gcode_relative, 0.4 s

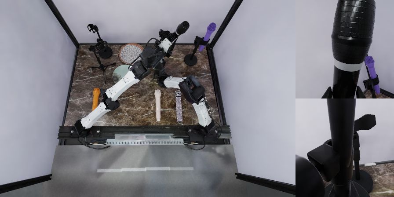R 529 -95 160, 100 -2 -2, -3 -99 -12, 16. L 420 -154 437, 73 -65 23, -58 -76 -29, 34. Camera -144 -14 1034, 35 -1 -94, -1 -100 1

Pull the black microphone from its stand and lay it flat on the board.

T1 G91 G1 X0.6 Y-0.5 Z0.1 A0.0 B-0.1 C0.2 S0.0
T2 G91 G1 X0.6 Y0.2 Z0.2 A-0.2 B-0.3 C0.2 S0.0
